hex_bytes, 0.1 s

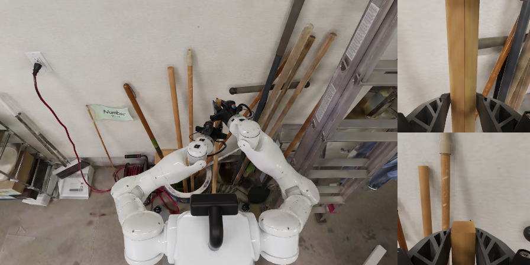R 82 846 682, -44 25 87, 90 7 43, 19. L 90 950 650, 40 30 87, 92 -10 -39, 28. Camera 1937, 0 85 53, 100 0 0

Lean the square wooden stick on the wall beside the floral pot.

800800800800800800FFF80C8018068168027F97E5
